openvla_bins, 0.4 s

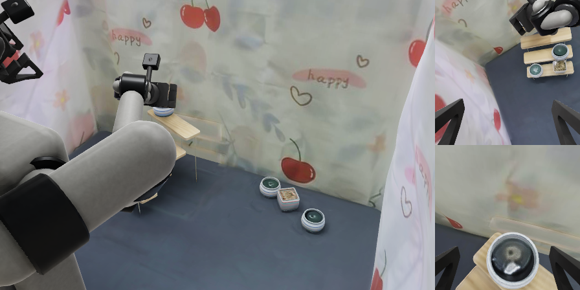R -175 -143 1146, 13 -3 99, 99 8 -13, 89. L -400 -179 809, 34 13 93, 61 72 -33, 89. Camera 818, 0 -81 -58

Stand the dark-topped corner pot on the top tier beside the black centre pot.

160 129 95 129 132 133 254 128 128 128 128 128 128 254
